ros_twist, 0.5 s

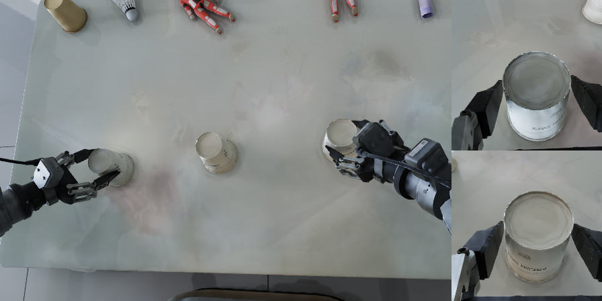R 390 -197 60, 53 57 -63, 73 -68 0, 65. L 339 271 58, 56 -54 -63, -70 -72 0, 63. Camera 146 -200 851, 26 26 -93, 7 -97 -25

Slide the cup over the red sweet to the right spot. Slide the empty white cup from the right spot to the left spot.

right_twist: {linear: {x: 0.000, y: 0.000, z: 0.000}, angular: {x: 0.00, y: 0.01, z: 0.00}}
right_gripper: {position: 0.055}
left_twist: {linear: {x: -0.001, y: 0.001, z: 0.000}, angular: {x: 0.00, y: 0.00, z: 0.00}}
left_gripper: {position: 0.055}
